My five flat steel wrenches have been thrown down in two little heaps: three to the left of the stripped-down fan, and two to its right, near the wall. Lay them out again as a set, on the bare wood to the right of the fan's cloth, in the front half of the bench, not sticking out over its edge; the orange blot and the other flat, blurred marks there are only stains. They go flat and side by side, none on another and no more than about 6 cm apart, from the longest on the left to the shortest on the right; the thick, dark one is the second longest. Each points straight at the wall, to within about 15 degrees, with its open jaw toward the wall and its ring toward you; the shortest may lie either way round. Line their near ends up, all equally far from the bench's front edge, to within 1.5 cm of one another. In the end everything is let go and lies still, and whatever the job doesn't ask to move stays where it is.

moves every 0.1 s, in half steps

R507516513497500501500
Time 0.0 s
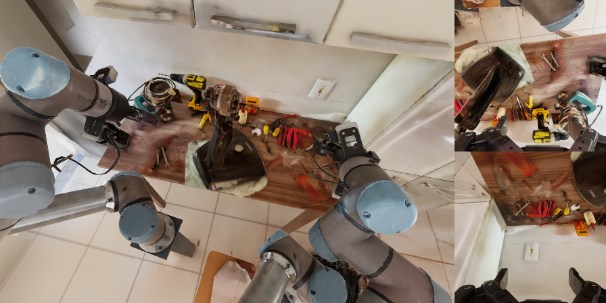C559 R584627331524555580404501529087 L437625349516588545406500533087

R516532525495498502500
R532562550486498504500
R545588571481496505500
R558616592473494508500
R566636606467492509500
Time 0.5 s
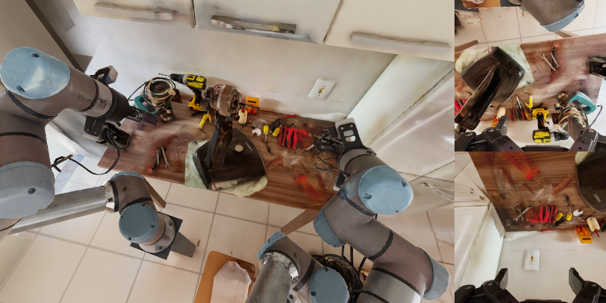C559 R589637339522561576404501527087 L437625349516588545406500533087

R572650616462492511500
R575654620459490511500
R577658624457490510500
R576660626455490511500
R578660627453490510500
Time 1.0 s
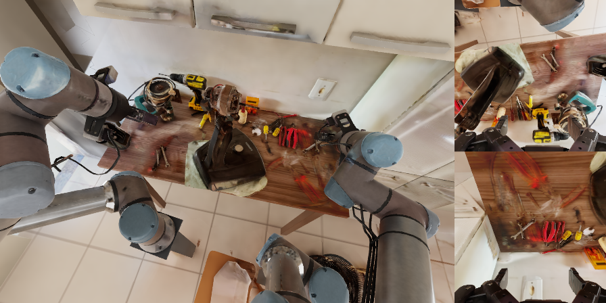C559 R601659357514577562403500522087 L437625349516588545406500533087

R578662627451490509500
R578662627451490509500
R579662625451490509500
R579662625454490508500
R577662624457490508500
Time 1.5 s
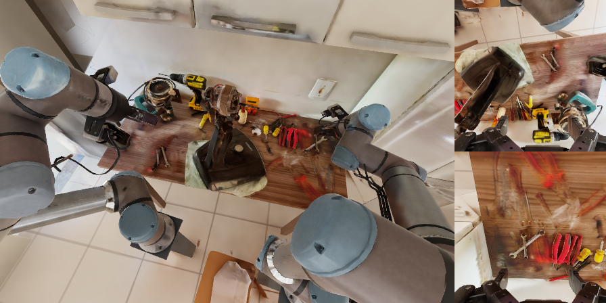C559 R613683376508591541401500517087 L437625349516588545406500533087

R572650616462490506500
R566640606467492506500
R557618590475494504500
R547598575482496504500
R537578560487498502500
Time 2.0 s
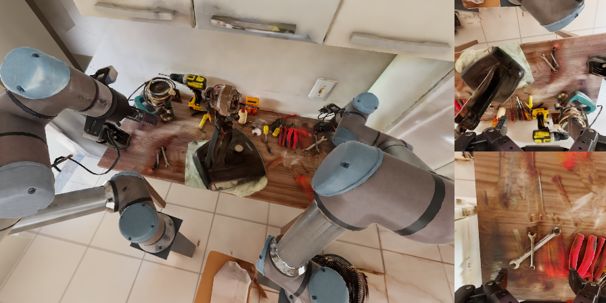C559 R622703391504596527401500513087 L437625349516588545406500533087

R530562549493498501500
R521542532
R513526521
R508514511
R503506506
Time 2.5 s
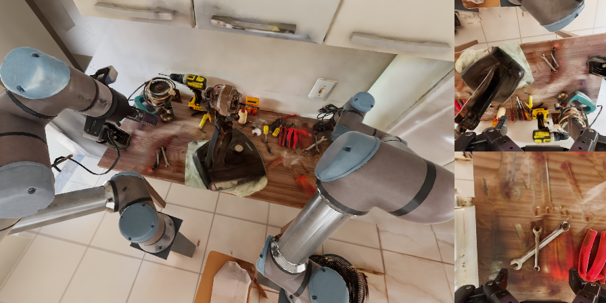C559 R625709396503597524401500513087 L437625349516588545406500533087

R503502504
hold
hold
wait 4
R497526498500500500460
R496550495500500500460
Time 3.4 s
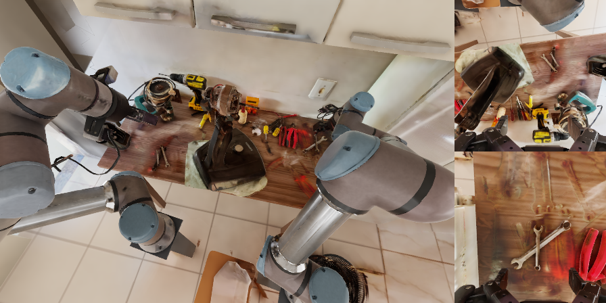C559 R625710396503597524401500513087 L437625349516588545406500533087

R494574494500500500460
R495590493
R494588494500500500468
R496580495500500500483
R497566496500500500495
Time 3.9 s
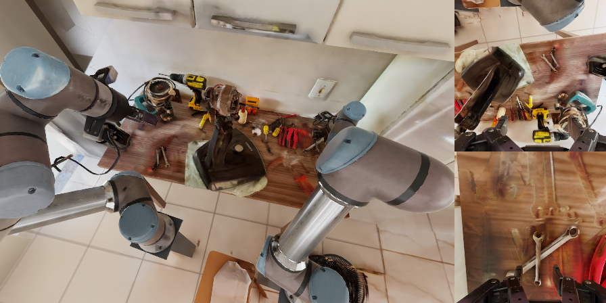C559 R625721396503597525401500513045 L437625349516588545406500533087

R497554496499500502495
R499542497
R499534497
R499526497
R499520497
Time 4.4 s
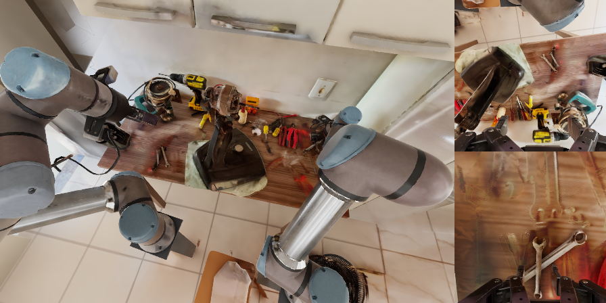C559 R625727396503597524401500512042 L437625349516588545406500533087

R499514497
R499510497
R498506499
R498504499
hold
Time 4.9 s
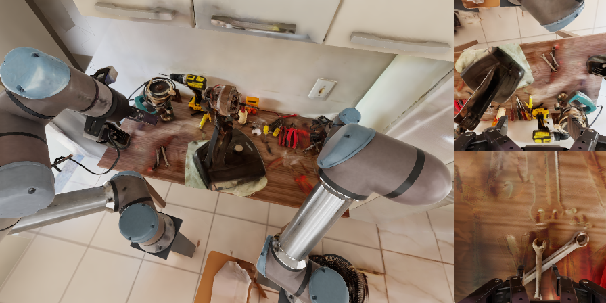C559 R624729396503597524401500512042 L437625349516588545406500533087

hold
hold
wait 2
R503498499500500500460
R503498499500500500460
R500498500500500500460
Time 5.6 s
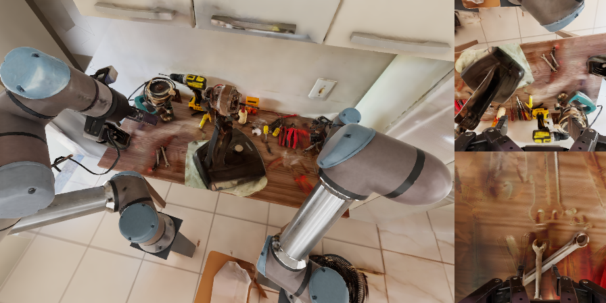C559 R624729395503597524401500513035 L437625349516588545406500533087

R500498500
R500498500501500498471
R500498500501500498485
R500498500501500498492
R500498500501500498492
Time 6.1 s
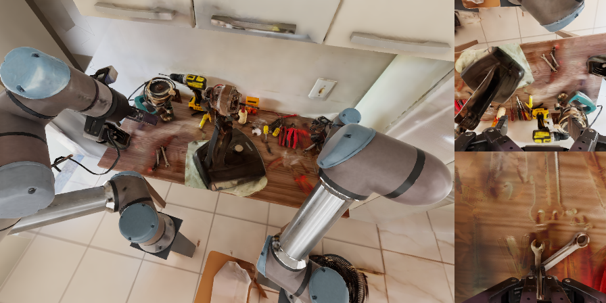C559 R625729395503597524401500513007 L437625349516588545406500533087

R499498502500500500492
hold
hold
hold
R502488501
R500478500
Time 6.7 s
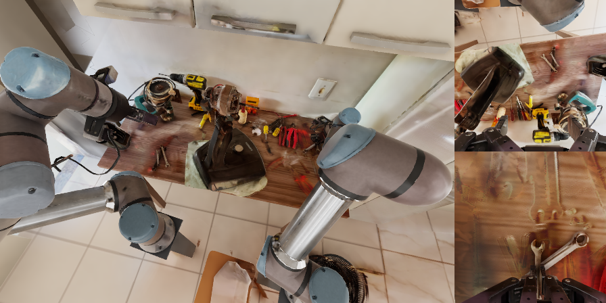C559 R624728395503597524401500513007 L437625349516588545406500533087

R500452500
R499430497
R494414478500472500492
R487406458500444500492
R480424434500418500492
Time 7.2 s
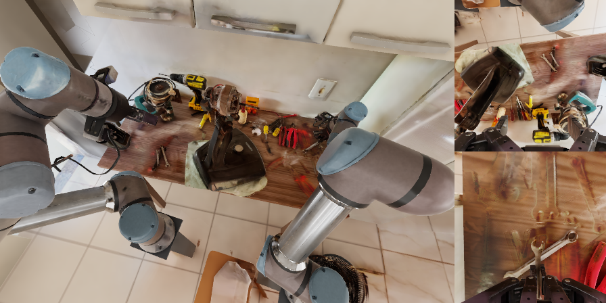C559 R624718394501597524400500503007 L437625349516588545406500533087

R472446415500398500492
R469468404500388500492
R466484401500382500492
R466494401500380500492
R468498402500378500492
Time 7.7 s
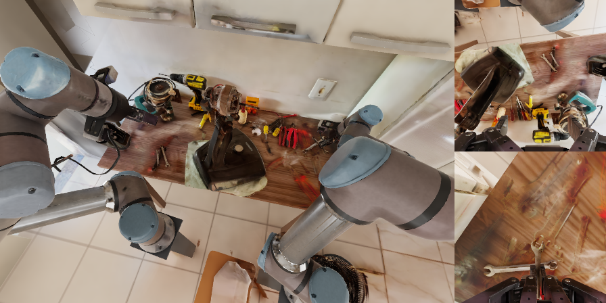C559 R619713380488597520414500448007 L437625349516588545406500533087

R469500404501378503492
R470502407501378503492
R470502407501378503492
R470502410499378502492
R470502410500378500492
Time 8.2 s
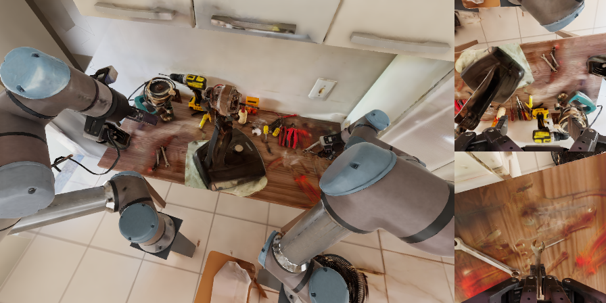C559 R615713366478597509462500407007 L437625349516588545406500533087

R473502409500378500492
R473502409500378500492
R473502409500378500492
R474502407500378500492
R472502406499376502492
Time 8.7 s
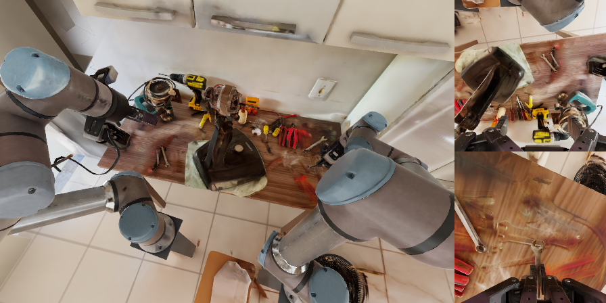C559 R611713353477597494525500403007 L437625349516588545406500533087

R472504404499376502492
R473504402499376502492
R470510398500378500492
R471514396500378500492
R472536404500382500492
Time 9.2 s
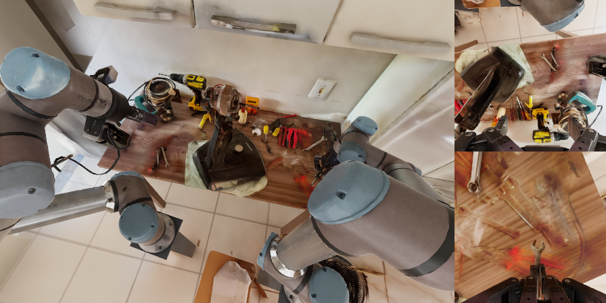C559 R606714338485597482578500437007 L437625349516588545406500533087

R476556413500384500492
R482570435500412500492
R488576456500440500492
R492568473500464500492
R495562484497482501492
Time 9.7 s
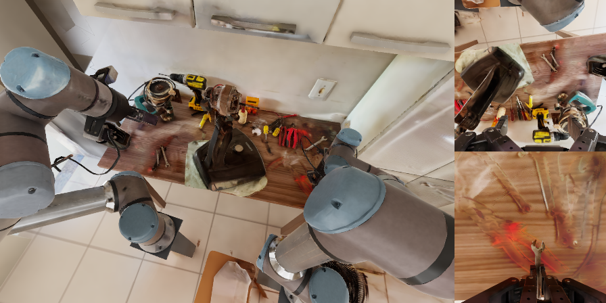C559 R604723329494597477597500475007 L437625349516588545406500533087

R498550492497492501492
R498540495
R499532497
R499526497
R499518497
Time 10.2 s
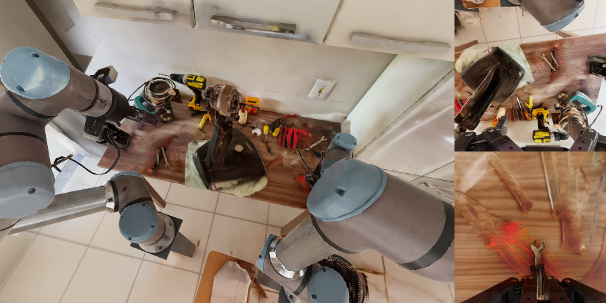C559 R604728329494597476597500477007 L437625349516588545406500533087

R499512497
R499508497
R499506497
R499504497
hold
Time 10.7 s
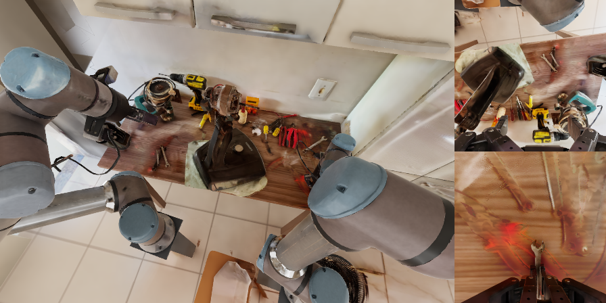C559 R604729329494597476597500477007 L437625349516588545406500533087

hold
hold
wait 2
R502498501500500500516
R502498501500500500516
R500498500500500500516
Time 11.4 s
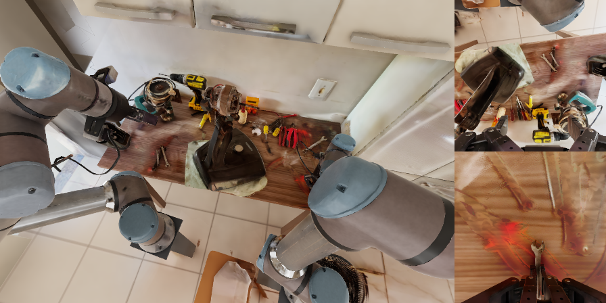C559 R604729328494597476597500477011 L437625349516588545406500533087

R501498503501500498516
R501498503503500499508
hold
hold
hold
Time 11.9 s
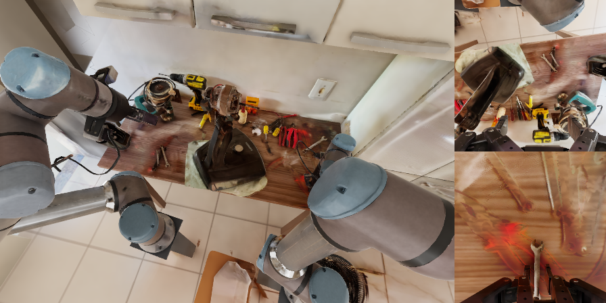C559 R604729329495597477597500477023 L437625349516588545406500533087

hold
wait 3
R498478499
R500456500
R504416514503510499500
R507380532508520498500
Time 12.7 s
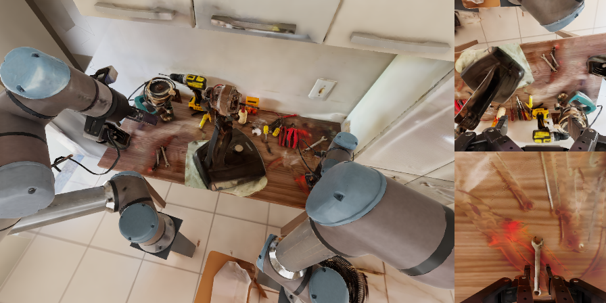C559 R604725329494597478597500476023 L437625349516588545406500533087

R518388582517538494500
R527404628526554490500
R536438667532566484500
R541464695536576481500
R544486711536580477500
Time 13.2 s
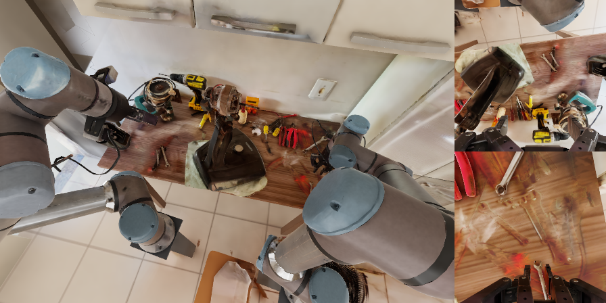C559 R608712348496600492587499450023 L437625349516588545406500533087

R546496719535582474500
R543502708530576476500
R541504695525568475500
R535504666520552481500
R529504640513538485500
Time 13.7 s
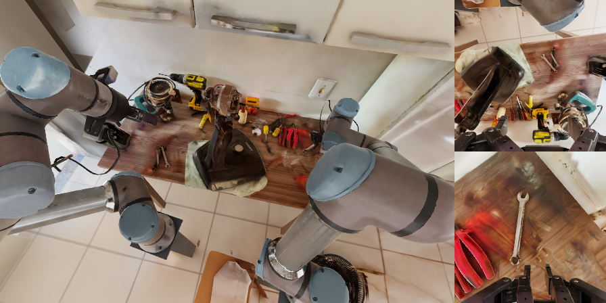C559 R615712378509599506563499422023 L437625349516588545406500533087

R521504609509524492500
R517504588506514494500
R511504559502508497500
R507502536
R503502520
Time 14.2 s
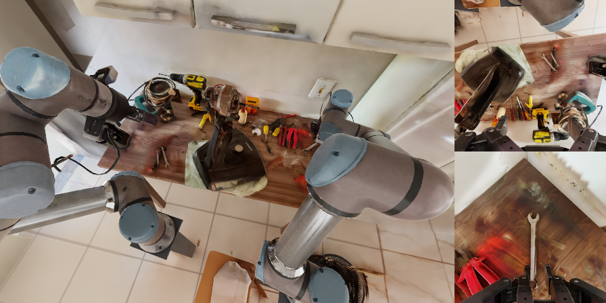C559 R617712390512599508556500417023 L437625349516588545406500533087

R501502510
R500502504
hold
hold
hold
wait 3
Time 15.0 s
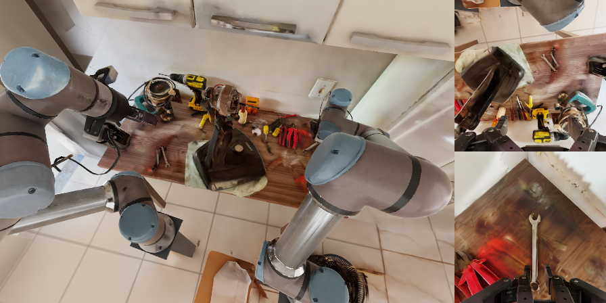C559 R617713391513599508556499417023 L437625349516588545406500533087

R516516512500498500523
R532534525500498500523
R541556533502498501523
R547572538502500501522
R536574530502500501510
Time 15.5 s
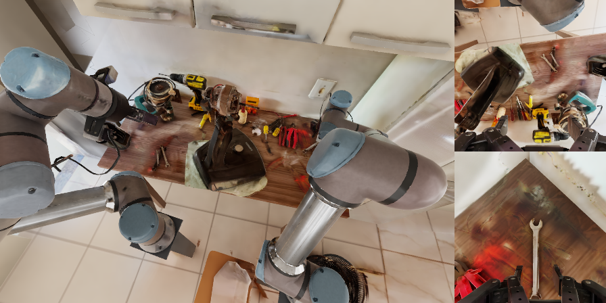C559 R621718394512599508556500417046 L437625349516588545406500533087

R527574522
R515562513
R509552508
R505540503
R502534501
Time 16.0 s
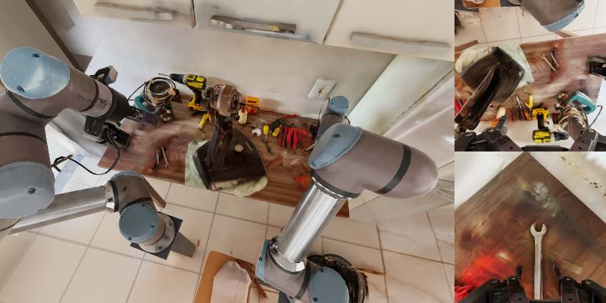C559 R624727396512599508556500417046 L437625349516588545406500533087

R501526498
R501520498
R501514498
R500510500
R500506500
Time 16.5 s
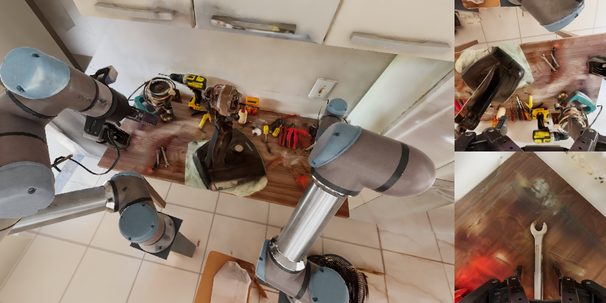C559 R624730396512599508556500417046 L437625349516588545406500533087

hold
hold
hold
hold
R501500498500500500460
R501500498500500500460
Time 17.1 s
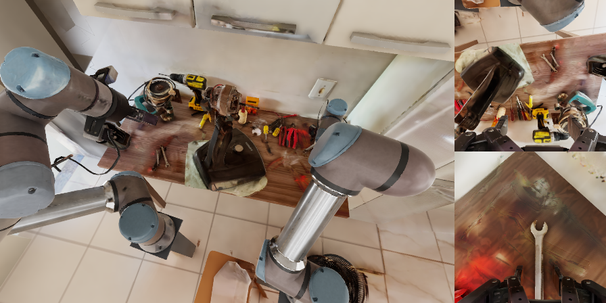C559 R624730396512599508556500417046 L437625349516588545406500533087

R501500498500500500460
hold
R500498500500500500467
R500498500500500500481
R500498500500500500488
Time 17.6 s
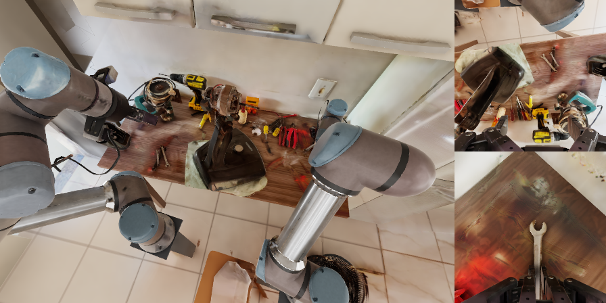C559 R624730396512599508556500417011 L437625349516588545406500533087

R500498500500500500488
R500486500500500500488
R500472500
R500446500
R498422499
R468406471500488500490
R439398441500476500490
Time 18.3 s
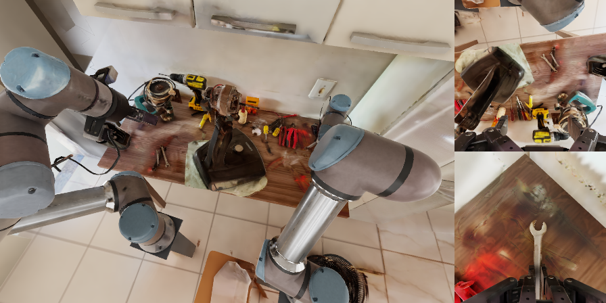C559 R623722395512599508557500418011 L437625349516588545406500533087

R403420404500460500490
R373448375500450500490
R354470356500440500490
R346486346500434500490
R340494341500430500490
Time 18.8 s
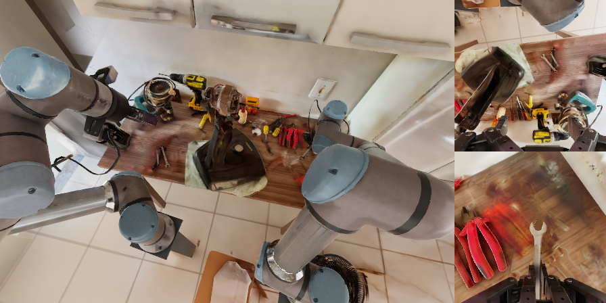C559 R605714377509599511576500435011 L437625349516588545406500533087

R336498339500428500490
R337500337500430500490
R337502337500432500490
R358526358500442500490
R378548378502450501490
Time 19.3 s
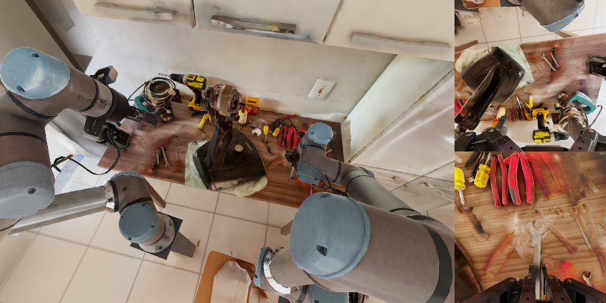C559 R581714353505599513594500466011 L437625349516588545406500533087

R414566412502464501490
R443576443502476501490
R466572467501486498490
R480566482500492500490
R489554491
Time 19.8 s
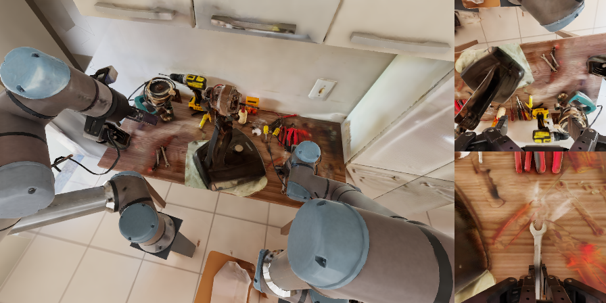C559 R572724344503599514597500478011 L437625349516588545406500533087

R496542495
R497532498
R498526499
R498518499
R500512500
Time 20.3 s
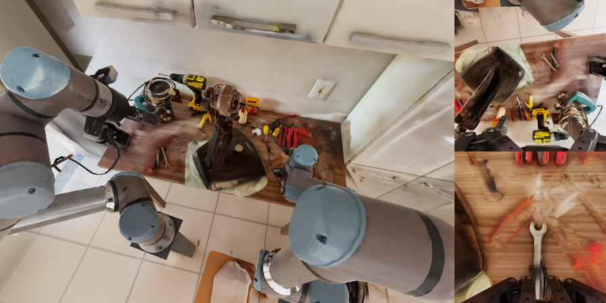C559 R572729344503599514598500478011 L437625349516588545406500533087

R500508500
R500504500
hold
hold
hold
R500500500500500500516
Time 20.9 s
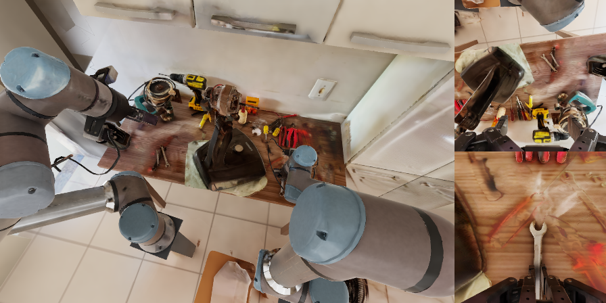C559 R572730344503599514598500479011 L437625349516588545406500533087

R500500500500500500516
R500500500500500500516
R500500500500500500516
R500500500500500500509
hold
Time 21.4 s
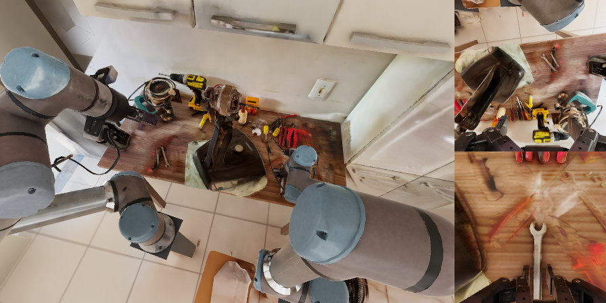C559 R572730344503599514598500479027 L437625349516588545406500533087

hold
R500478500 L496522507497496501500
R500458500 L493544512495492502500
R501414498501502498500 L486586524489482503500
R504378497504504497500 L480624535483472506500
R511344488506508497500 L474660545474462506500
R517320478509512496500 L469684551469452506500
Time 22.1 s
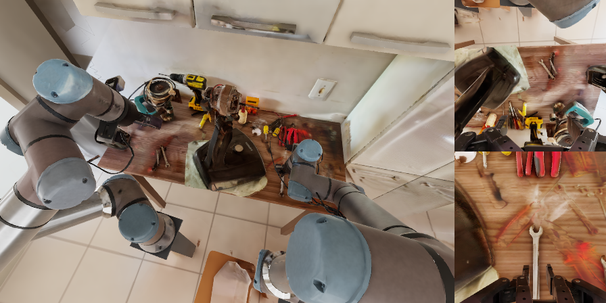C559 R572717343504599515597500477027 L435639353510591541403500523087

R528306463512516495500 L466702557463444504500
R536300452515520494500 L463710557460440502500
R544298442516522493500 L463716557458436501500
R547298437518524492500 L461718556457434499500
R549298433518526492500 L461718556457436494500
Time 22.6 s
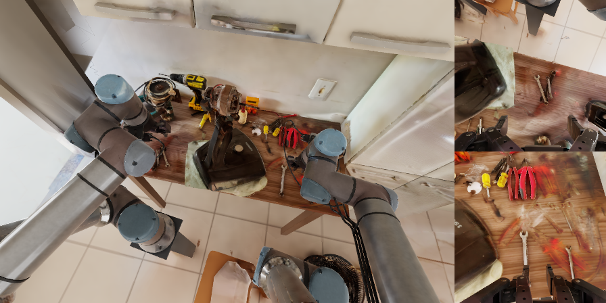C559 R578687337508597522595499468027 L430669362499597522400500492087

R550298432519526490500 L462718555458438493500
R551298430518526489500 L464706551464444491500
R551298430518528489500 L468692549468450491500
R551298430518528489500 L472664542476462493500
R551298430518528489500 L476638535482472495500
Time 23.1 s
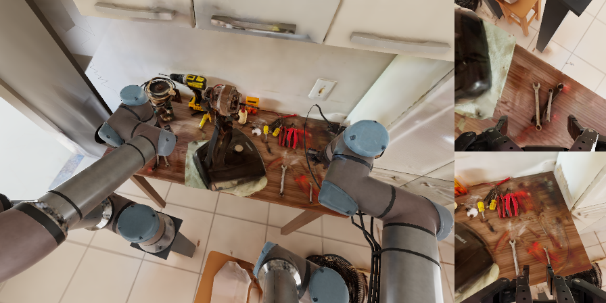C559 R585657327517594529589498455027 L426699370499600504407500465087

R549298429516526488500 L481608526489482496500
R549298429516524488500 L485586522494490499500
R548304431514522487500 L490558513497494498500
R546312434513520489500 L493536508
R540336442510518490500 L495520504
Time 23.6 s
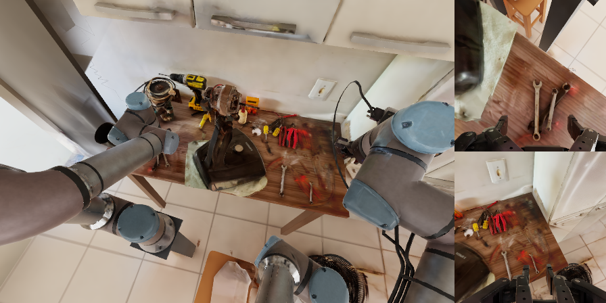C559 R593628317526590534583497444027 L424711373500600500409500459087

R533360450508514493500 L499510502
R525388459506512494500 L499504502
R519410467505508496500 L500502500
R513438477504506497500
R508460486
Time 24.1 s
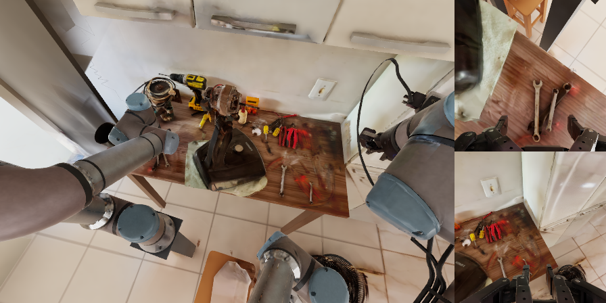C559 R597612311530589535579497439027 L423712373500600500409500459087

R503478490
R500488496
R499494497
R499496497
hold
